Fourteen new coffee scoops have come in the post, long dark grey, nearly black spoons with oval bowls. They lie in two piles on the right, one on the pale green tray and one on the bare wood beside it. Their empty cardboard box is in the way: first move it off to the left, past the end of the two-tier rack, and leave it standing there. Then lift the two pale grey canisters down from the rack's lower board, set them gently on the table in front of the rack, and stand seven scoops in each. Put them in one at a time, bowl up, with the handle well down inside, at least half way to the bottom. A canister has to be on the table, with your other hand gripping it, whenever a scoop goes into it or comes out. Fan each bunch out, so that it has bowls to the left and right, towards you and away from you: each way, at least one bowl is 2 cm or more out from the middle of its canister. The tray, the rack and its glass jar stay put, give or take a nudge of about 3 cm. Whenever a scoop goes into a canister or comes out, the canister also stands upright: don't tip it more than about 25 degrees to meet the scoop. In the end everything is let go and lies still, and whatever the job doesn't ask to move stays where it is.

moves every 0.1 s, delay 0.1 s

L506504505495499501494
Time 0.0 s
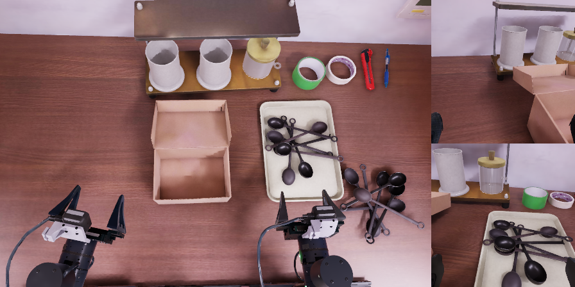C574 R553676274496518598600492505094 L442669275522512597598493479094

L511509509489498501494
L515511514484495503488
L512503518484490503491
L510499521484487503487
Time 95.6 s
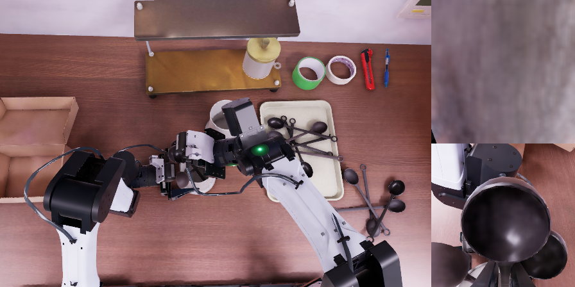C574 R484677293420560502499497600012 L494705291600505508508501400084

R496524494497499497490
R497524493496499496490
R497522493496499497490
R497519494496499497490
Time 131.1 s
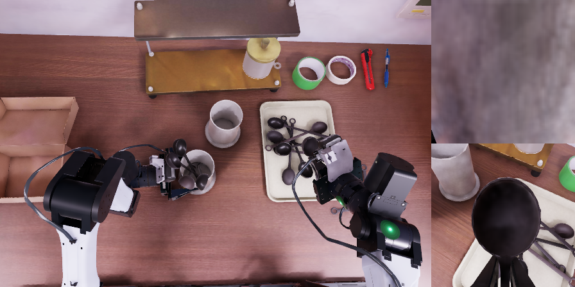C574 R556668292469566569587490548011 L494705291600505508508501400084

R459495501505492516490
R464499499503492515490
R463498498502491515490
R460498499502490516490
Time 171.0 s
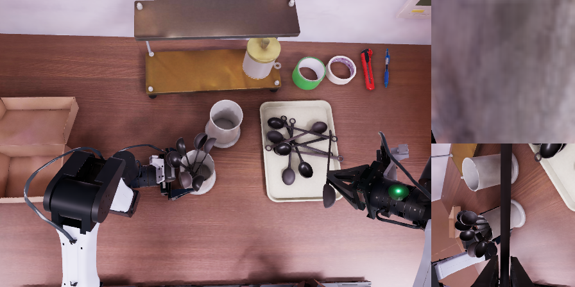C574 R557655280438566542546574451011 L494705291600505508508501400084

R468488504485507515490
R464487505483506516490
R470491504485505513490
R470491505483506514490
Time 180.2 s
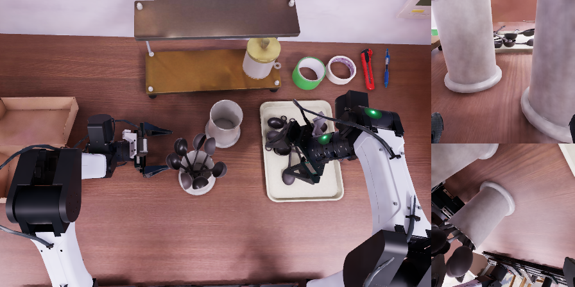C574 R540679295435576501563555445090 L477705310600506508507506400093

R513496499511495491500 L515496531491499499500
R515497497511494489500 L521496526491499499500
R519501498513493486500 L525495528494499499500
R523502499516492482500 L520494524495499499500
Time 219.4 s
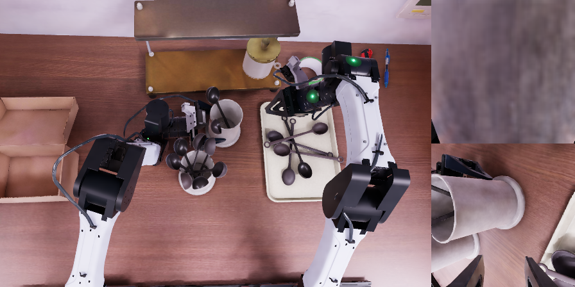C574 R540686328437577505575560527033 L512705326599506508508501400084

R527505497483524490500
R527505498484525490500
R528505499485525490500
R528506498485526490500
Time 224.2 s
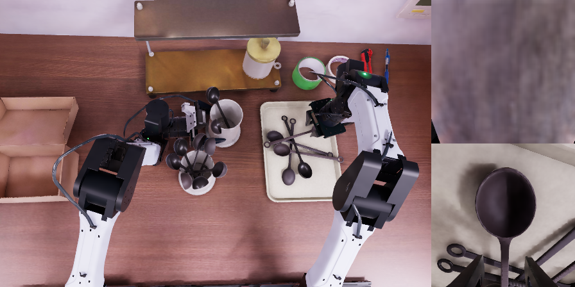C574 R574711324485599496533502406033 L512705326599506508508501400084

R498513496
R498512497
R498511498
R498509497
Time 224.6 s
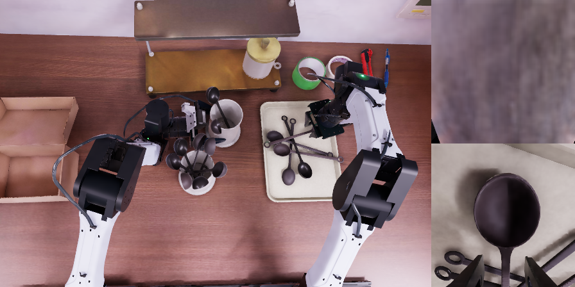C574 R574713324485599496533502406033 L512705326599506508508501400084

R498507497
R498505497
R498505497
R498505497
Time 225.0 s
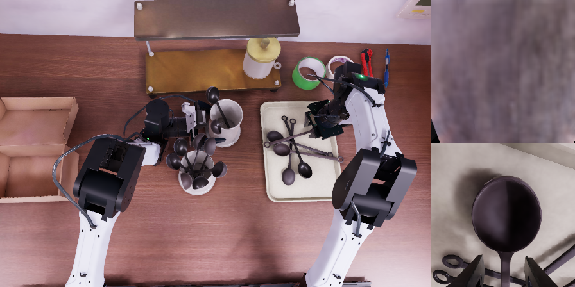C574 R574714324484599496533501406033 L512705326599506508508501400084

R498503498
R498502499
hold
hold
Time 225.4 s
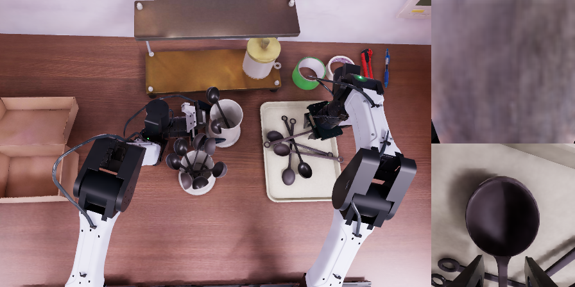C574 R574715323484599495533501406033 L512705326599506508508501400084

hold
hold
hold
R500500500500499500467
R500500500500499500467
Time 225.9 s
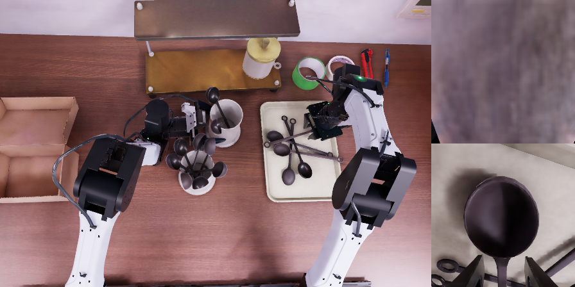C574 R574715323484599495533501406012 L512705326599506508508501400084

R500500500500500500489
R500500500500500500489
R500500500500500500489
R500496501
R500493501
R500486503
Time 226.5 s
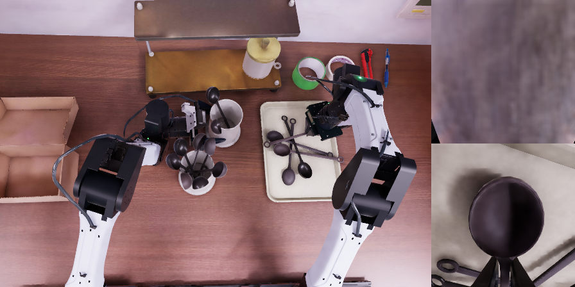C574 R574715323484599495533501406012 L512705326599506508508501400084

R501480504
R501471507503500499490
R501465507503500499490
R501461506503500499490
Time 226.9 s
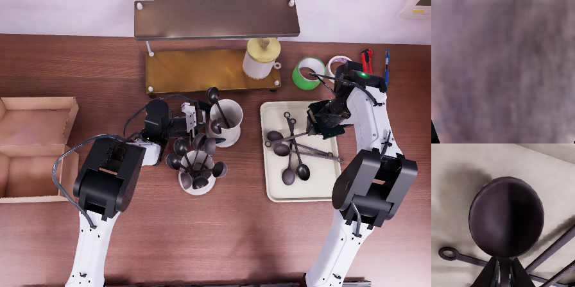C574 R574710322484598492533498406012 L512705326599506508508501400084

R502459507505500499490
R502470506505500499490
R502478505505500499490
R501481505505500499490
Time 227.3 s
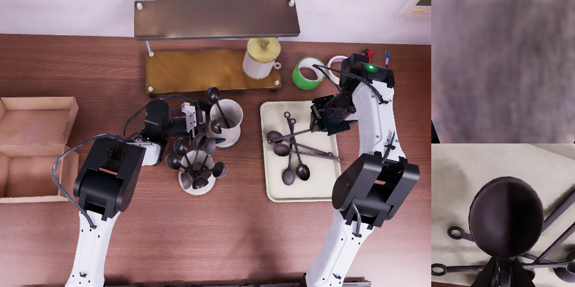C574 R574705322484598492533498406011 L512705326599506508508501400084

R501481505505500499490
R501481505505500499490
R501481505505500499490
R501481505505500499490
R501483505504500499490
R501489503
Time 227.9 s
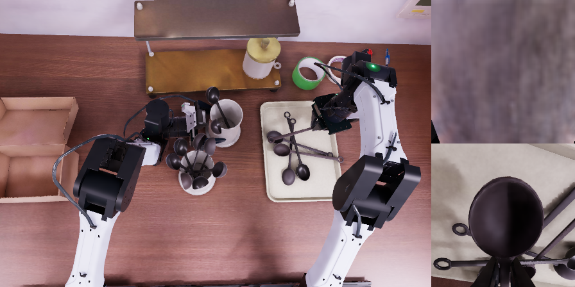C574 R574701323484599495533501406011 L512705326599506508508501400084

R501496501
hold
R500502499
R500502499
R500502499
R500502499
R500502500
R500502499
R500502500
R500502500
R500502500
R497498500502494502490
R494494500505489505490
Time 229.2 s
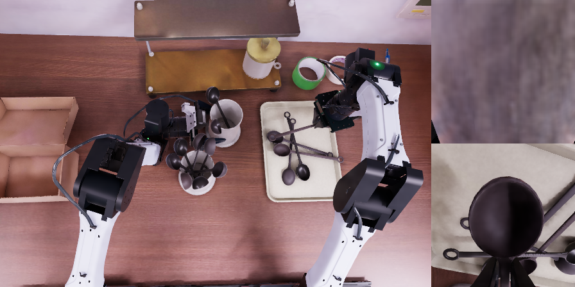C574 R574699324485599496533502406011 L512705326599506508508501400084

R490489500508483507490
R485484499510479510490
R483481501512477511490
R481481501513475512490
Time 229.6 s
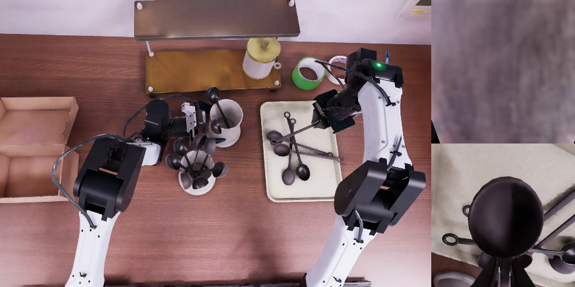C574 R572697324481598499546508412011 L512705326599506508508501400084

R481482500514475512490
R481483500514475512490
R481482499514475512490
R481482500515475511490
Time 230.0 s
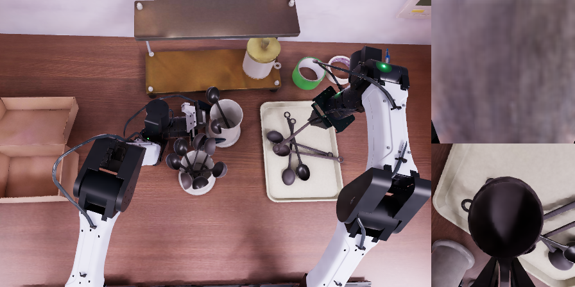C574 R567692324471596505563523426011 L512705326599506508508501400084

R480482500515475511490
R480482500516476511490
R479482500516476511490
R478481499517476511490
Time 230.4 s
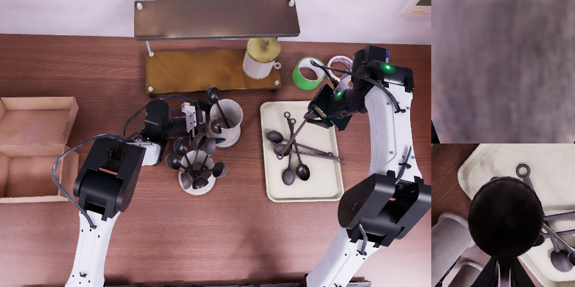C574 R563687324462592510576537446011 L512705326599506508508501400084

R477481500517475511490
R476481499518475511490
R475480500518476511490
R474479499519476511490
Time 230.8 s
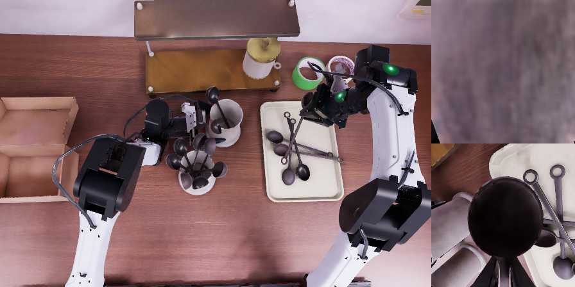C574 R558682324453587514582549470011 L512705326599506508508501400084

R473479499519476511490
R471479499520476511490
R468480499520476511490
R467479498520476511490
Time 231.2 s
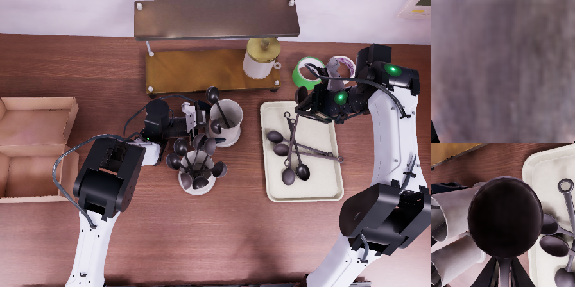C574 R553677325444581517582558496011 L512705326599506508508501400084

R467479498521477511490
R467479498521477512490
R467478497521477512490
R466478497521477512490
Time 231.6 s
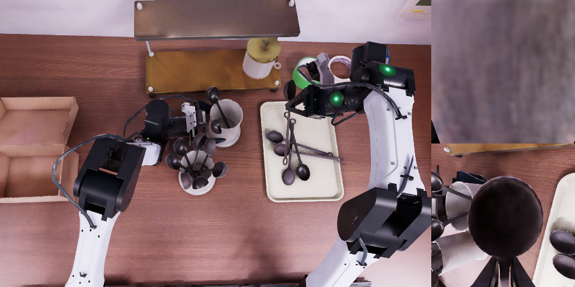C574 R546673325435574519576561523011 L512705326599506508508501400084

R466477497522478511490
R465475497523479511490
R465474497523479512490
R465475495523479512490
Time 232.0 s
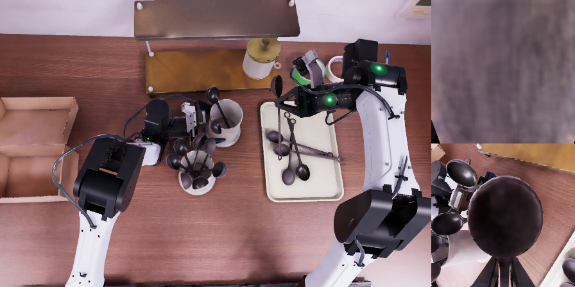C574 R538668326427566518565558549011 L512705326599506508508501400084

R465477496523480512490
R465476496523480512490
R464476494522480513490
R464476495523481513490
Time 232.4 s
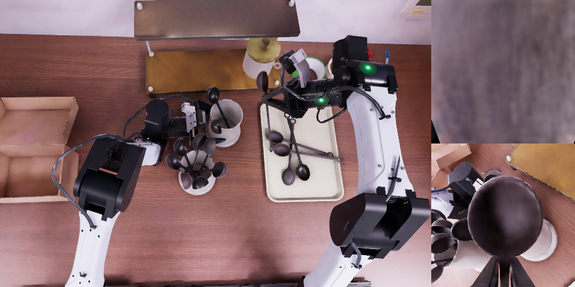C574 R528663326419556516548549573011 L512705326599506508508501400084

R464475496524481513490
R464475494523482513490
R464474493523482513490
R465474492523482513490
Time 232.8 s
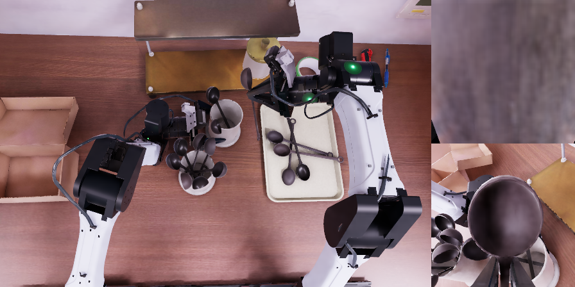C574 R520659327413548514533535588011 L512705326599506508508501400084

R465474492523483513490
R465473493524483514490
R466475491522483514490
R466477490521483513490
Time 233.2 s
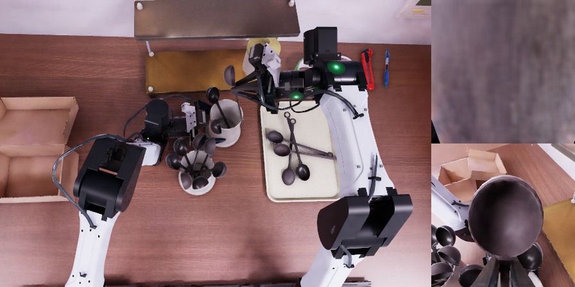C574 R511654327408539511518515597011 L512705326599506508508501400084

R472496492517486509490
R479516492511489504490
R489534494505494500490
R493545495501496497490
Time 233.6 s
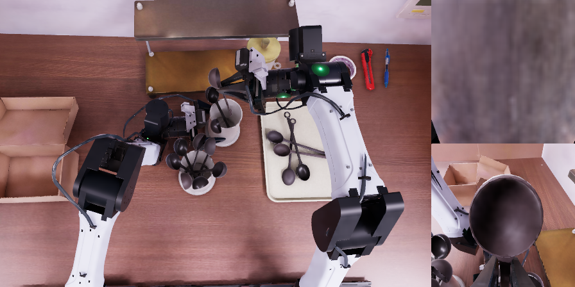C574 R504654326406534506506498600011 L512705326599507509509501400084

R494549495499497495490
R493548496499497494490
R494539496499497496490
R495540497498498497490
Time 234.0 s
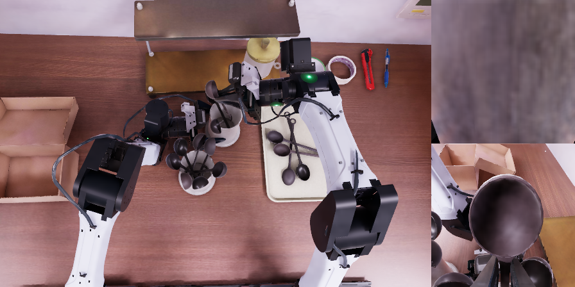C574 R503665326408539506505495600011 L512705326599506508508501400084

R495541497497498497490
R494541496496498497490
R494537495496497498490
R494533495496497498490
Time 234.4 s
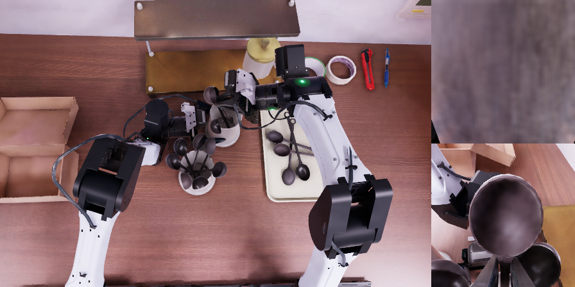C574 R503672326410544507505494600011 L512705326599506508508501400084

R495530495496498499490
R494528495497498499490
R494527494496498499490
R494526494496497500490
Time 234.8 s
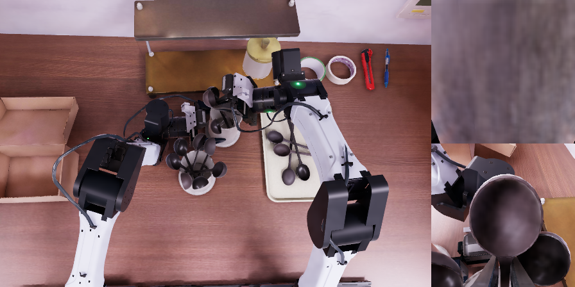C574 R503677327412547507505493600011 L512705326599506508508501400084

R495527494495497500490
R495528494496497500490
R495524494496498500490
R494520493496498501490
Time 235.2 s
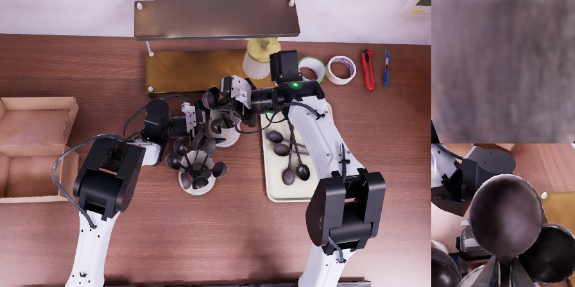C574 R503680327413548507505494600011 L512705326599506508508501400084

R494518493496497502490
R494516493496497502490
R494515493496497502490
R494515493496498502490
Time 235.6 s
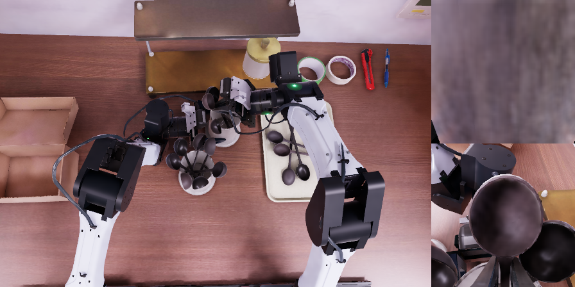C574 R503681327413549507505494600011 L512705326599506508508501400084

R495514493496498502490
R496508495497498502490
R497504497498498502490
R498501498
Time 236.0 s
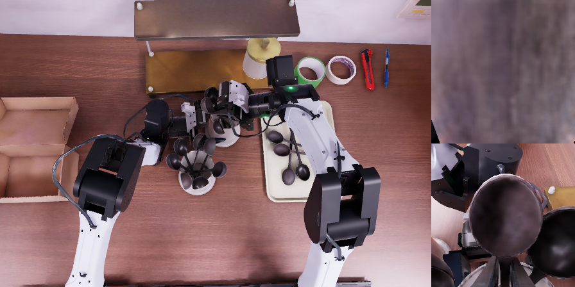C574 R502684325412548505503497600011 L512705326599507509509500400084

hold
hold
R500498501
R500498501
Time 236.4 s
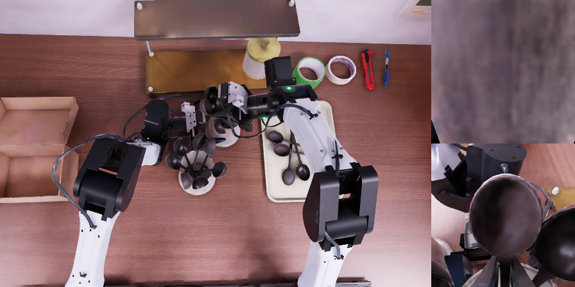C574 R501685325412547503502497600011 L512705326599507508508500400084

R500498501
R501498501
R500498501
R500498502
R500498502
R500498502501501500531
R500498502501501500531
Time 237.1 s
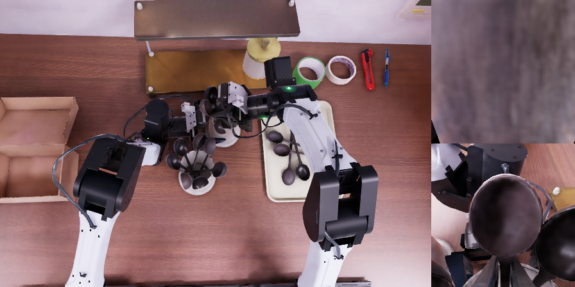C574 R501685325412547503502498600016 L512705326599506508508500400084

R500498501500501500521
hold
hold
hold
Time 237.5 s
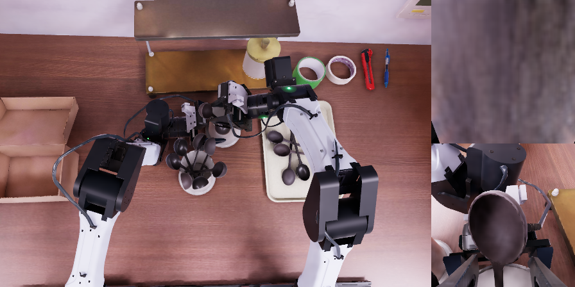C574 R501685325412546503502497600041 L512705326600506508508501400084

R510494500
R520489500
R529484501
R534480503505500500500 L498501503
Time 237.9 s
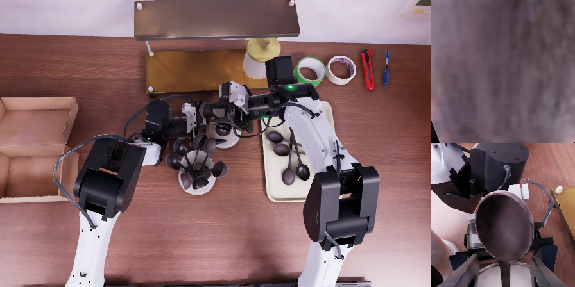C574 R503684323412547501502502600041 L513705325600506507507501400084

R538478505507500500500 L498501503
R540477504507500499500 L498500502
R541487502505505494500 L498500502
R541499500502509490500 L498500501
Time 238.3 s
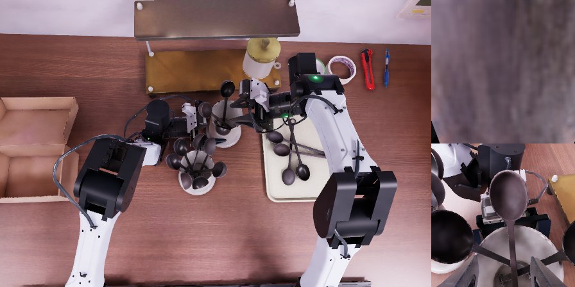C574 R515679323413549502505504600041 L513705325600506508508501400084

R540506493498513486500
R540507491496515484500
R540507490494518483492
R541510491493520483492
